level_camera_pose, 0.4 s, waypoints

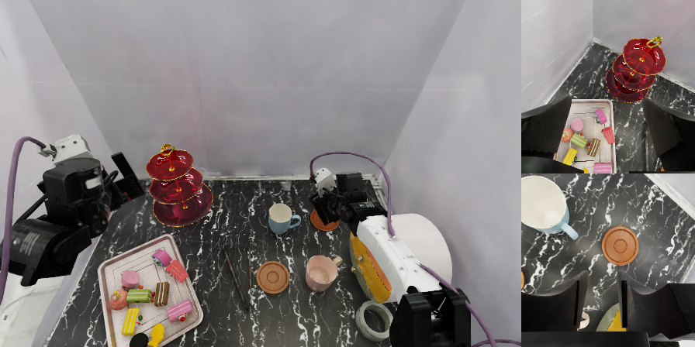R 204 674 500, -25 67 70, 83 -22 51, 37. L -343 436 385, -40 31 86, 88 -13 46, 94. Camera 857, 0 71 70, 100 0 0
R551668375475567570583478551037 L414609346460531586588487546094

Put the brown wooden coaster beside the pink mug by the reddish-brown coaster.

R557695383474578557561467572037
